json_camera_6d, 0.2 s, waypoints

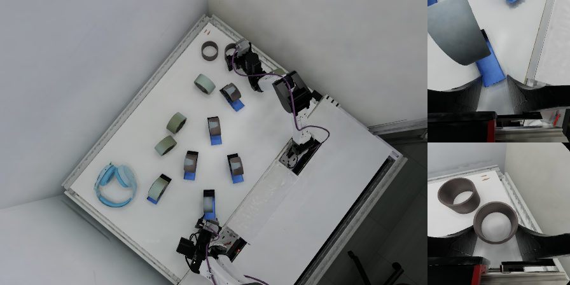R 98 -446 1200, -52 -77 38, 84 -54 5, 83. L -17 360 1139, 28 -73 62, 94 35 -1, 59. Camera 1184, 1 -7 -100
{"right": {"position": [0.098, -0.446, 1.200], "rotation": [-0.172, -0.343, -0.923, 0.838, -0.544, 0.046], "gripper": 0.083}, "left": {"position": [-0.017, 0.360, 1.139], "rotation": [0.211, -0.585, -0.783, 0.936, 0.353, -0.011], "gripper": 0.059}}

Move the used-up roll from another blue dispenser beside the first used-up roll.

{"right": {"position": [0.097, -0.449, 1.194], "rotation": [-0.161, -0.320, -0.934, 0.842, -0.538, 0.039], "gripper": 0.078}, "left": {"position": [-0.017, 0.360, 1.139], "rotation": [0.209, -0.589, -0.781, 0.936, 0.352, -0.015], "gripper": 0.030}}
